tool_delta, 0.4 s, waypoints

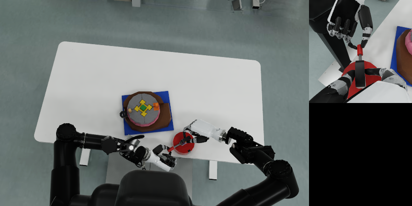R 160 1126 236, -69 62 -38, -46 3 89, 14, tips 10 130 186, 14 167 205, -4 127 155, -24 136 149, -45 144 144. L 89 1167 194, 44 68 59, 47 38 -80, 13, tips 16 112 199, 12 161 213, 23 124 157, 41 135 149, 59 146 140. Camera 1223, 2 94 34, 100 -2 0

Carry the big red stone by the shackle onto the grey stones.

R500500500500500500486t500500500i500500500l500500500 L515501513500500500487t500500500l500500500
